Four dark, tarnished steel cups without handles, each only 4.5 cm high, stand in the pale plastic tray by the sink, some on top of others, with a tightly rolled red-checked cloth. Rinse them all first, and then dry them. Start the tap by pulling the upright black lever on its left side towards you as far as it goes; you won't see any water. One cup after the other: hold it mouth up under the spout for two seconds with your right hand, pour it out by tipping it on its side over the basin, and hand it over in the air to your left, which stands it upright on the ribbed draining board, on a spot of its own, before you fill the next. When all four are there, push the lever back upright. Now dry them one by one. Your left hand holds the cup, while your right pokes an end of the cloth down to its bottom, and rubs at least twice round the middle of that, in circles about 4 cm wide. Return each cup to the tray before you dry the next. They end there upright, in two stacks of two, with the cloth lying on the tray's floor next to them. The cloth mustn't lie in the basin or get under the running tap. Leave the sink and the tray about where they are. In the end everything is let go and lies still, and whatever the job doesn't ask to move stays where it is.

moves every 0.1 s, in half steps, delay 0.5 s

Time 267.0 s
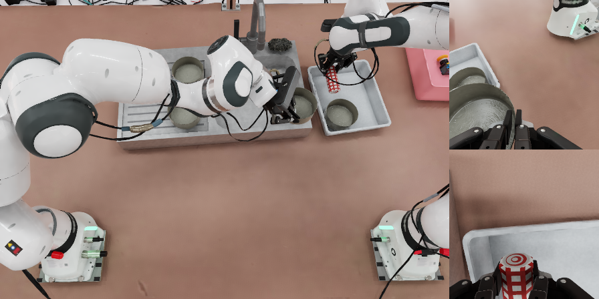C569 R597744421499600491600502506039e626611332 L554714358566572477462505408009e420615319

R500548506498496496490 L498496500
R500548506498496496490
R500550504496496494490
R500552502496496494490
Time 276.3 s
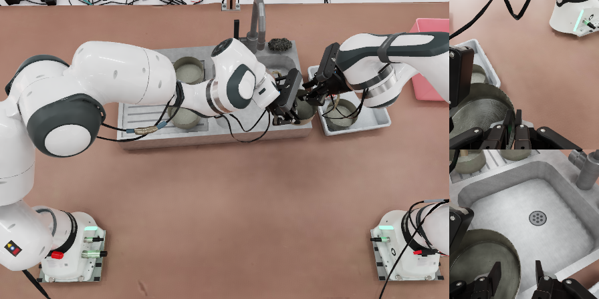C569 R560716385445580523539501592047e626588291 L556717358565572477462505408009e422618320

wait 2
R502500500500500502460
R502500500500500502460
R502500500500500500460
R502500500498500500471
R502500500498500500486
R502500500498500500491
R502500500498500500491
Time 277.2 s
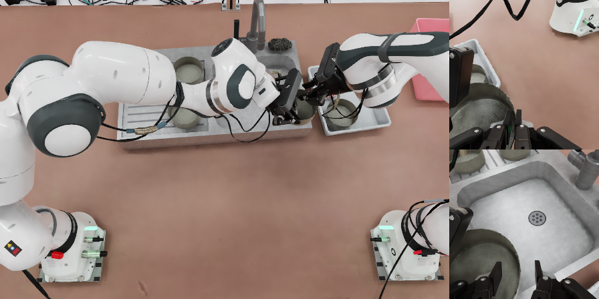C569 R560716385445580523539501592030e626588291 L556717358565572477462505408009e422618320

R502500500498500500491
hold
hold
hold
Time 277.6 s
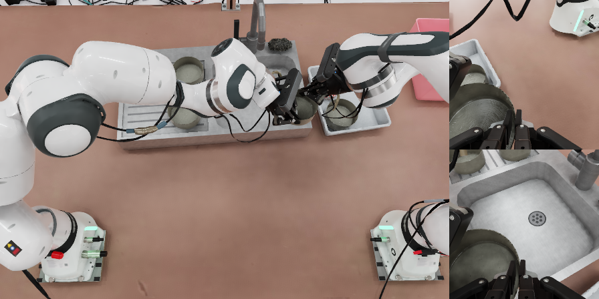C569 R560716385444580523540501592010e626588291 L556717358565572477462505408009e422618320

hold
L502500500500500500532
L502500500500500500532
L500500500502500500532
R500498498500498500493 L500502498502500500521
R496496498500498500493 L500502498500500500509
R496496498500500500493
R496496498
R496496498
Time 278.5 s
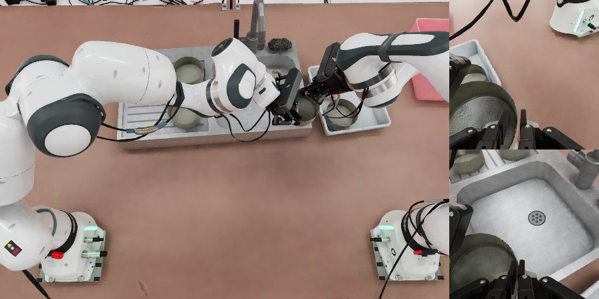C569 R561717385445580523540501592008e626588291 L556716358566572477462505407032e422618320

R496496498
R496496498
R496496498
R496496498
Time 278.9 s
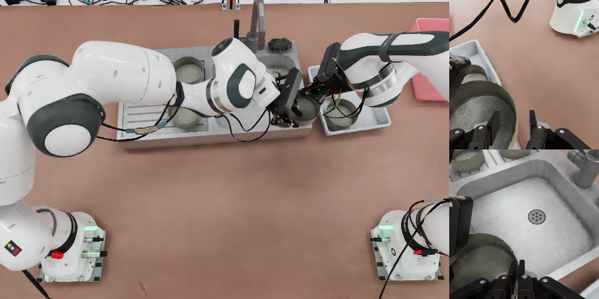C569 R561717385445580522539501592008e626588291 L556716358566572477462505407041e421617320

R496496498 L490490502
R498496500 L480476506
R498496500 L464452510
R500496500 L448430514
R500496500 L440422513
R500496500 L424422511
R500496500 L416428507500502504500
R500496500 L430452499
R512498510502498500493 L422470499498504504500
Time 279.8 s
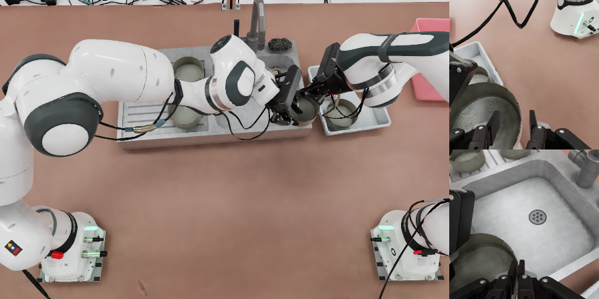C569 R561717385445580522539502592008e626588291 L554710361566571477462505408041e418614320

R524502518 L416486497498506502500
R548506534502494500493 L406496499498508502500
R568512545502492500493 L396500503500510500500
R580516555500488502493 L394498503500510500500
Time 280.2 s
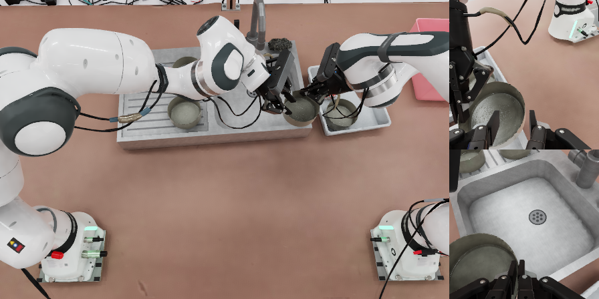C569 R561717385445580522539502592008e626588291 L545700364565572476461505408041e412608317

R585522559500488502493 L392496501500510500500
R581528561500488502493 L394496499498510500500
R579530559500486500493 L396496499498510500500
R575532559500486500493 L398498499500510500500
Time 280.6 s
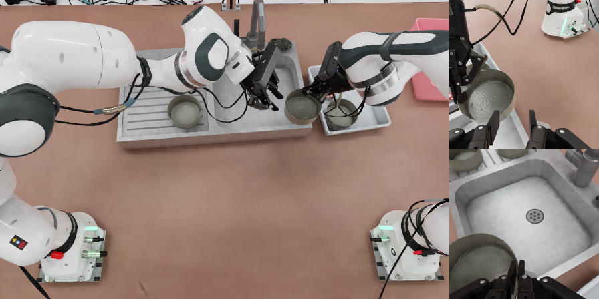C569 R565717387445581522539501592008e627588292 L535699365564572473458503409041e406603316

R575530559500486500493 L398500501500508500500
R575530559500486502493 L398502501500508498500
R577530559500486502493 L398504503500508498500
R577530559500486502493 L398506503500508498500
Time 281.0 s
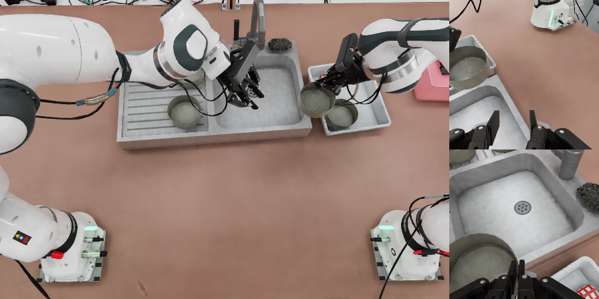C569 R577718395444580520535501594008e630589296 L520700366561572468453502412041e400600314

R577530559502486500493 L400508505500506498500
R577530559502486500493 L402512505500506498500
R577530557502486500493 L402514503502506500500
R577530557500486502493 L402516503502506500500
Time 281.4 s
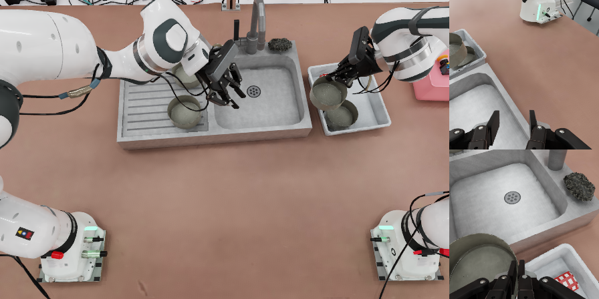C569 R588720403443580517531502595008e632591303 L506701367559572464448501415041e395597312

R577530557500486502493 L402518503502506500500
R570530553500486502493 L400520503502508500500
R564528547500486502493 L400524503502508502500
R552526540500488500493 L398526503502508502500
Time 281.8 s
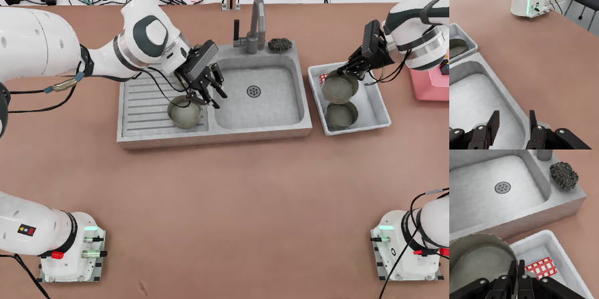C569 R599723411443580515527501596008e634594310 L492704369558572461445500417041e391595311

R544524534500490500493 L398528503504508504500
R538520528502490500493 L398528503504508504500
R534518522502490502493 L400528503504508504500
R526516514502490502493 L424518499504508504500
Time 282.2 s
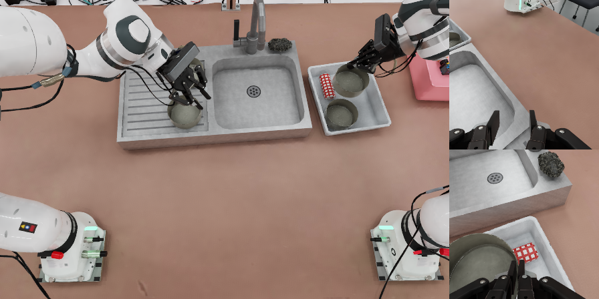C569 R611726419442580512523502597008e637598318 L477708370558570459443499418041e387595311

R526514512500492502493 L432514499504508502500
R526514512500492500493 L438512499504508504500
R522514510500492500493 L450510498502506504500
R518514508500492500493 L450510498502506504500
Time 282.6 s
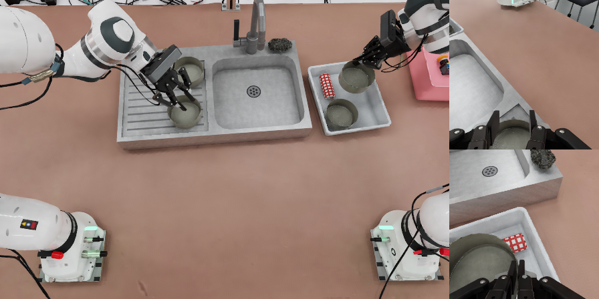C569 R615727422442580512521501598008e639601322 L466712371557570457441499419041e385594312

R512512504500492502493 L452510498502506502500
R510512500500494502493 L460510498504506502500
R510512500500494502493 L462510498504506502500
R510512498500494500493 L464510498504506504500
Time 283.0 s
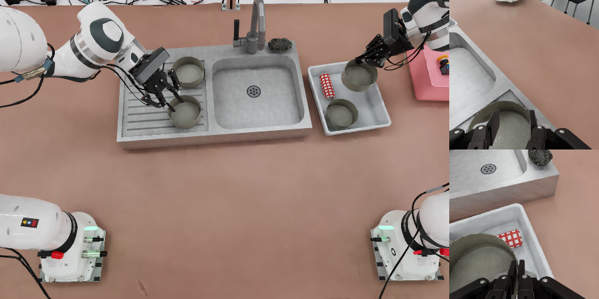C569 R618727424441580511520501598008e640602323 L458714372556570456439499420041e383595312

R510510498500494500493 L464510498502506504500
R510510498500494500493 L470508498502504504500
R510510500500494500493 L470508500
R510510500 L468510500
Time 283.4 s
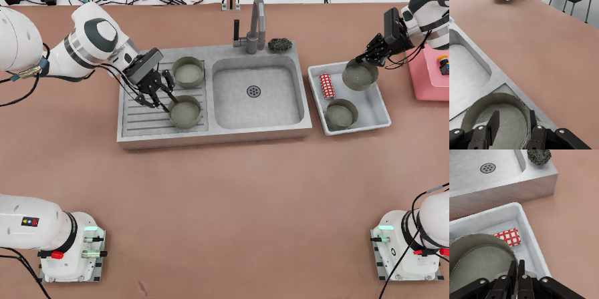C569 R618728425441580511520501598008e640603324 L454716372556570456439499421041e382595313

R508510500 L466510500502506502500
R508510498 L470508498502506502500
R508512498 L476506498502506502500
R508510498 L482506498
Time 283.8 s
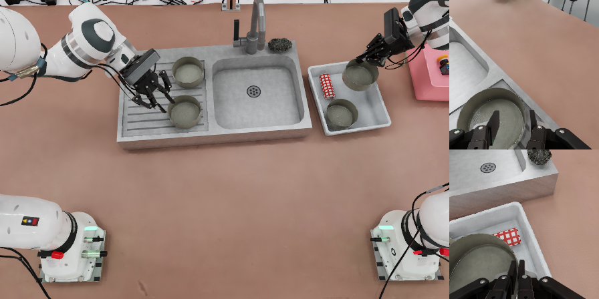C569 R618728425441580511519501598008e640603324 L452716372555571456439499421041e382595313

R508510500 L484506498
R508508500 L484506498
R508506500 L488506500
R508506500 L492504500
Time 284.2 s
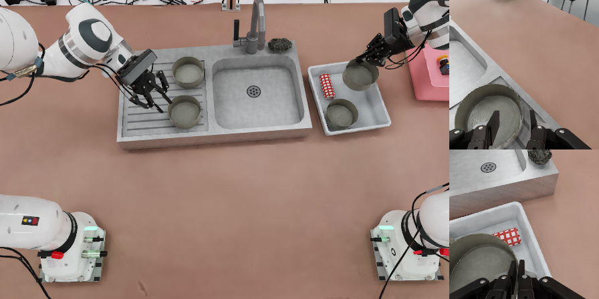C569 R618728425441580510519502598008e640603324 L450717372555570455438499421041e381595313

R508506500 L496502500
R508506498
R506508498
R506508498
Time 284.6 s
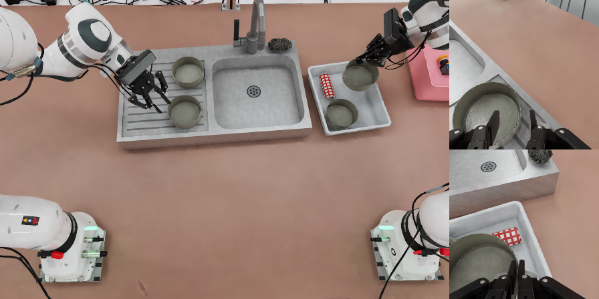C569 R618728425441580510519502598008e640603325 L448717372554571455437499422041e381595313

R504506500
R504504500
R504504500
R504504500
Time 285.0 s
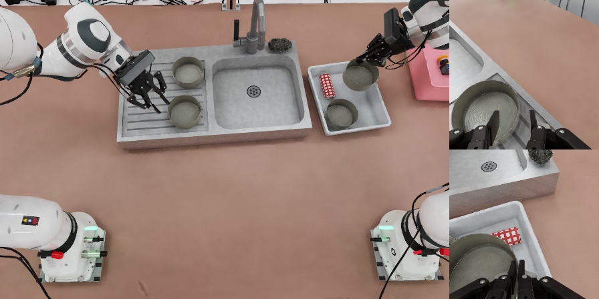C569 R619728425441580510518502598008e640603325 L448717372554571455437499423041e381595313

R504504500
R504504500
R504502500
hold
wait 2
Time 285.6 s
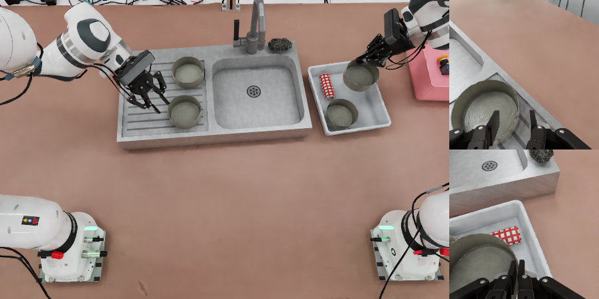C569 R619729425441580509518501598008e640603325 L448717372554571455437499423041e381595313

hold
hold
R498514498
R498530496498500502493
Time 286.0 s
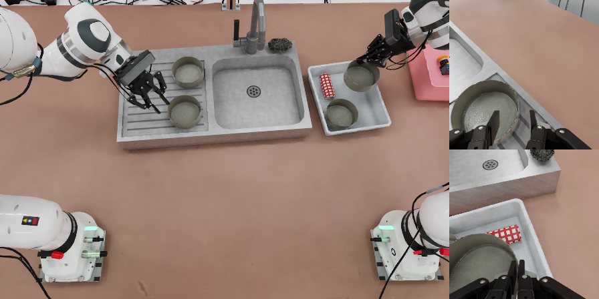C569 R619729425441580509517501599008e640604326 L448717372553571455436499423041e381595313

R498552494496500502493
R498568494494502502493
R498574498494502502493
R496568504
R496548508
R494538512502506502493
R492528514504506502493
R490520516504506504493
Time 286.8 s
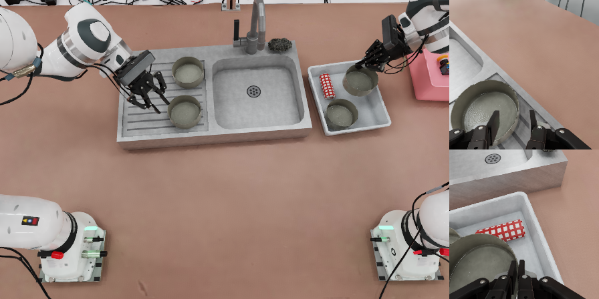C569 R620738422441581505515506599008e641607330 L448717372553571455436499423041e381595313

R490518514504506504493
R492518514504506504493
R492520514506506504493
R492514514506506502493
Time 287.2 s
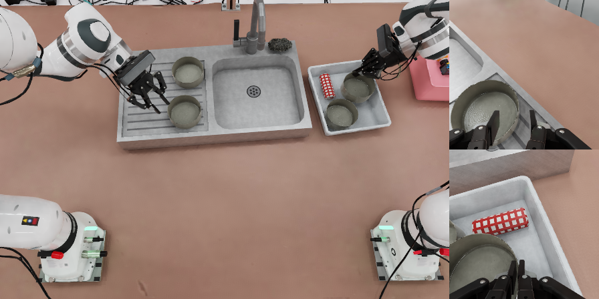C569 R620745421441581503515507599008e641611333 L448717372553571455436499423041e381595313

R490516514506506502493
R490516514504508502493
R490516514504508502493
R490512512504506502493
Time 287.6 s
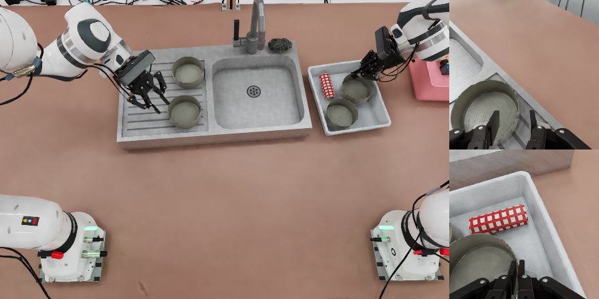C569 R620748421441581503514507599008e641612335 L448717372553571455436499423041e381595313

R492508512504506502493
R492502514504506504493
R492500514504506504493
R492500512504506504493
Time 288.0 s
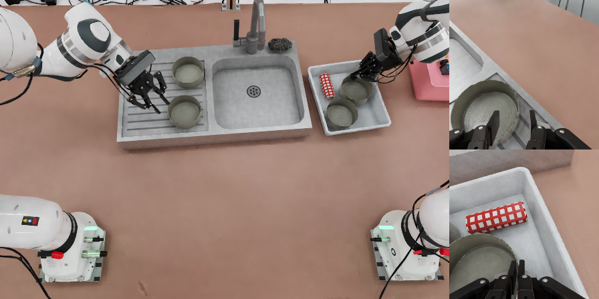C569 R620749421441581503515507599008e641613336 L448717372553571455436499423041e381595313

R490500510504506504493
R490500510504506504493
R488500510504506504493
R488500510504506502493
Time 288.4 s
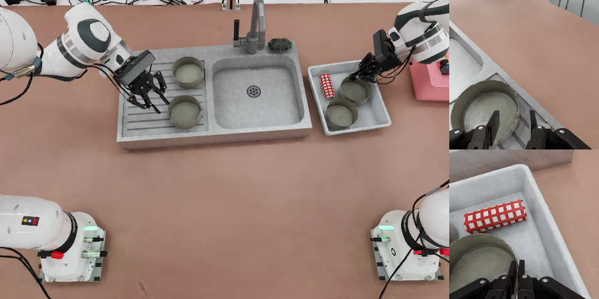C569 R620750422441581503515507599008e641614336 L448717372553571455436499423041e381595313

R490500510504506502493
R490500510504506502493
R490500510504506502493
R490500510504506502493
R490500510504506502493
R492500508504506502493
R496502502
hold
R502502496
R502500494
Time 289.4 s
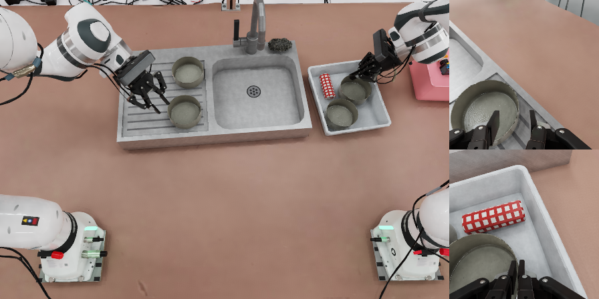C569 R619750423441580505516506598008e641614336 L448717372553571455436499423041e381595313

R502500494
R500500494
R500500494
R500500494
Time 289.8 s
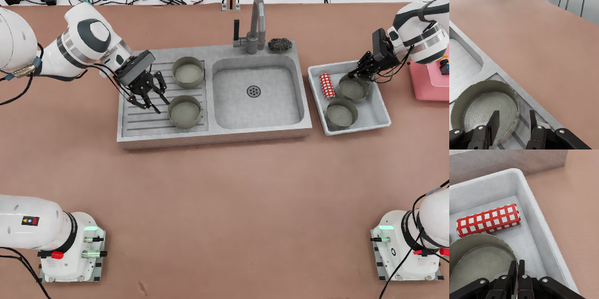C569 R619750424440580506517506598008e641614336 L448717372553571455436499423041e381595313

R500500494
R500500494
R500500494
R500500494
R500500494500500500527
R500500494500498500527
R500500494500498500527
R500498496500500500515
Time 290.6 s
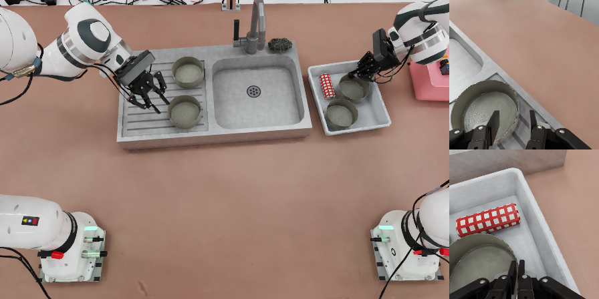C569 R619750424440580506518506598008e642614336 L448717372553571455436499423041e381595313

R502496500
R502494502
R500494502
R500494502
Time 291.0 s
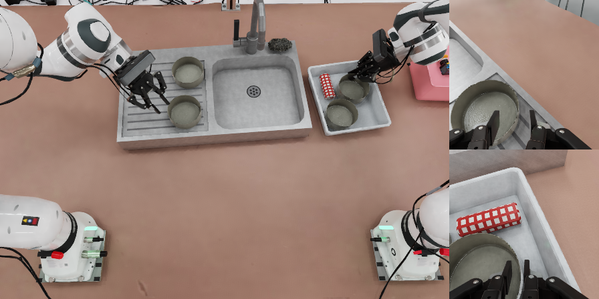C569 R619751423440580506517506598033e642614336 L448717372553571455436499423041e381595313

R500494502
R500494502
R502494502
R500494502
R500494502
R500494502
R506478500
R512464498
R526428494
R540400486
R532396476490510494500
R522404470482522486500
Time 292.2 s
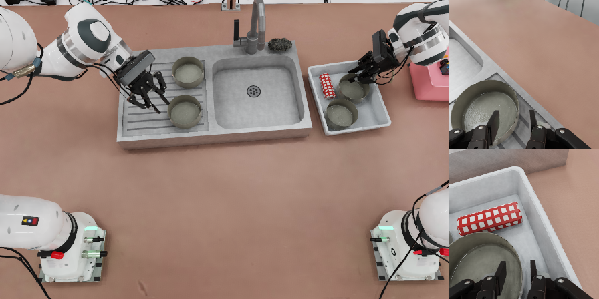C569 R619751423440580506518505598034e642613336 L448717372553571455436499423041e381595313

R496438468476532480500
R476470468472536476500
R466494474472538472500
R464506478472540470500
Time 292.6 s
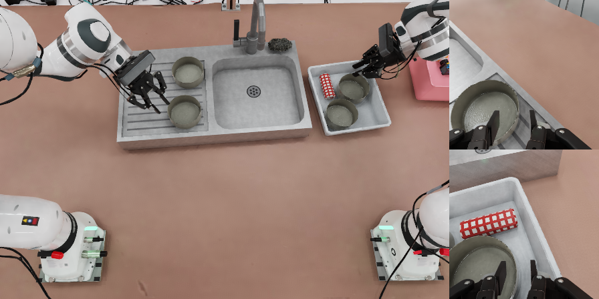C569 R624738425440580510521504598034e642608331 L448717372553571455436499423041e381595313

R468508484472542470500
R472504486474542470500
R476500488474544470500
R476496490476544470500
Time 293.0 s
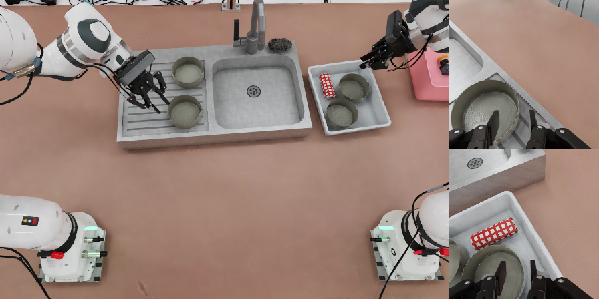C569 R621731424447584511537511592034e639603324 L448717372553571455436499423041e381595313

R476496490476544472500
R476494492478544472500
R476494494478544472500
R476494500478544470500
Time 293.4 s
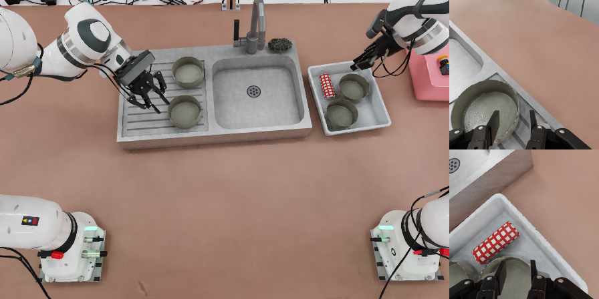C569 R614732423461592509558517580034e633601322 L448717372553571455436499423041e381595313

R474494504476542470500
R474494506476542470500
R476498510476542470500
R478504516476544468500
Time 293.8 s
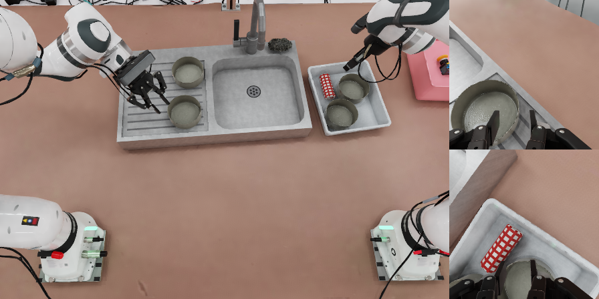C569 R609732421473596505576518562034e627601321 L448717372553571455436499423041e381595313

R478510518474544468500
R478512520474544466500
R484520524478536468500
R490526526482530470500
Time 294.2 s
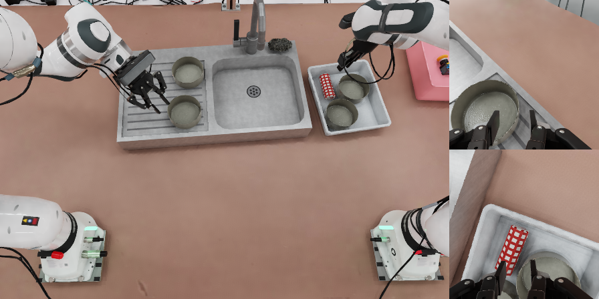C569 R603730419484599498589515542034e622601320 L448717372553571455436499423041e381595313

R500532524488520474521
R510534522492512478521
R514532520496506482519
R516522518498504484507
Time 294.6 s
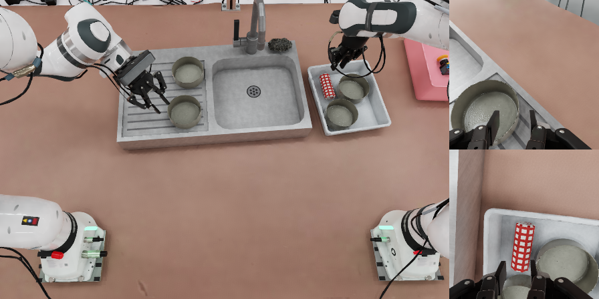C569 R597729418493599487598510518034e617605323 L448717372553571455436499423041e381595313

R514520516498502484500
R514518516498502486500
R512520516500502486500
R512518516500502486500
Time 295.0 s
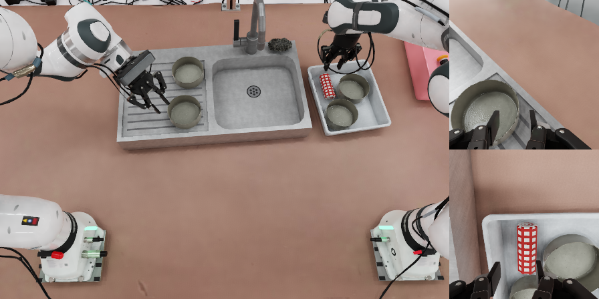C569 R595733419496599483599506511056e614608326 L448717372553571455436499423041e381595313

R512516516500502486500
R512512518500500486500
R510510518500500488500
R510508520500500488500
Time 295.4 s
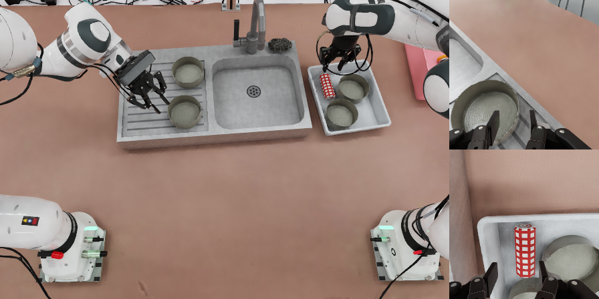C569 R596735419496598483599506510056e613610327 L448717372553571455436499423041e381595313

R510508518500500488500
R510508518500500488500
R512510516500500488500
R512510516500500488500
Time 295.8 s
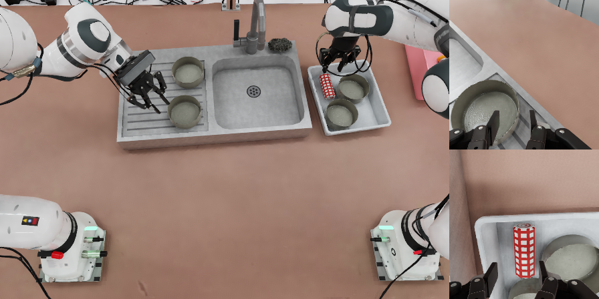C569 R596736420497598482599505510056e613611328 L448717372553571455436499423041e381595313

R512510516500500488500
R512510516500500488500
R512510516500500488500
R510508514500500488500
R506506510500500490500
R502502504500500494500
hold
R504496500
R504494500
R504496498
R504496498
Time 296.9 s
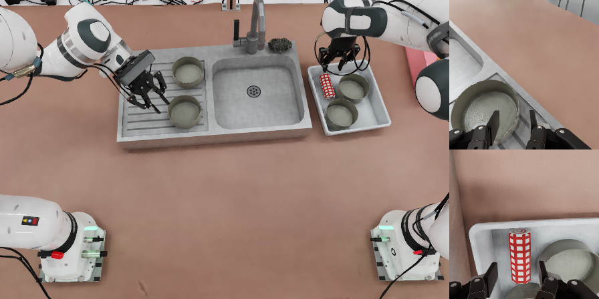C569 R596737421501599483599501510056e611612329 L448717372553571455436499423041e381595313

R504496496
R504496496
R504496496
R504496496
R504496496
R502496498
R502496498
hold
R500510498500500500496 L506510496
R500524498 L512520490
R500538498 L522538484
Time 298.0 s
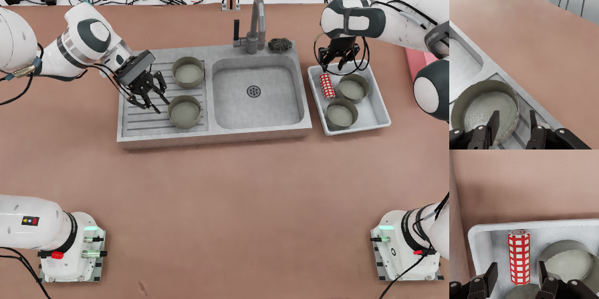C569 R597737422502599483600500510056e611613329 L448717372553571455436499423041e381595313

R498550500500502500500 L530554476
R496552504 L532560476
R494552506 L534562476
R490544506 L528556482
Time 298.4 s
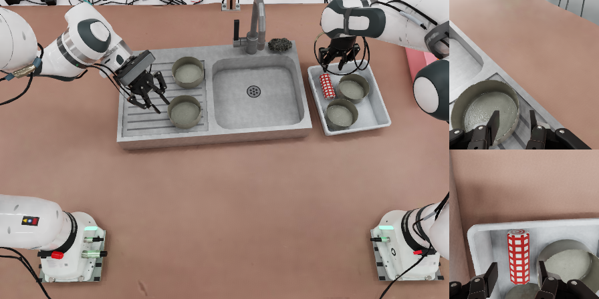C569 R597738421502598483600500510051e611613329 L448718372553572455436499423041e381595313

R486540506502502506500 L524550486
R484534508502502506500 L522544488
R484532508502504508500 L520540488
R484534508502504508500 L520538488
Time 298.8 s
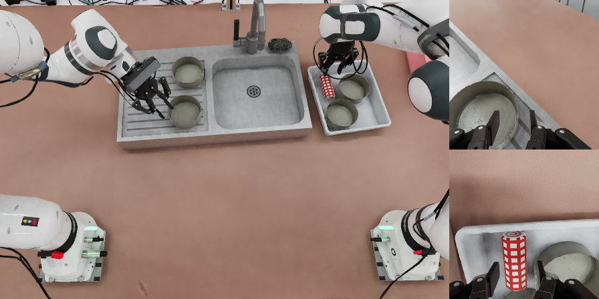C569 R599745421505598481599497510051e609616331 L452724368552573455437498423041e383596315

R484534508502504508500 L518536488
R482528508502504508500 L514528492
R482526508502504510500 L512522494
R486528508502504510500 L508518496
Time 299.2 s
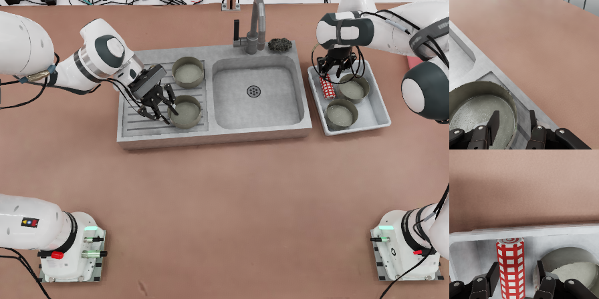C569 R599749420506598481599496510051e608618333 L454728367552573455437497422041e384597317

R488530508502504510500 L508516498
R490534508502504508500 L506516498
R492540508502504508500 L506516498
R494538508502504508500 L508516498
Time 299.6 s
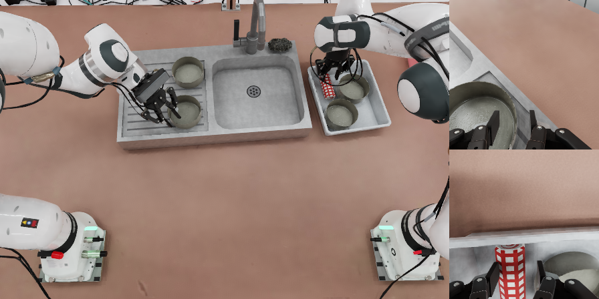C569 R599752420506598481599496510051e608619334 L455731366552573455437497422041e384598318

R492532508502504508500 L508516498
R488518508502504510500 L508516498
R484508508502504510500 L508516498
R484504508502504510500 L508516498
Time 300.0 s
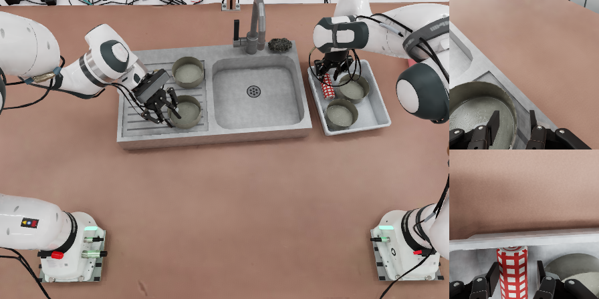C569 R598753420506598481599496510051e607620334 L455731366552573455437497422041e385598318

R484504508502504510500 L506514498
R484504506502504510500 L502512498
R484506506502504510500 L500506500
R486506504502504510500
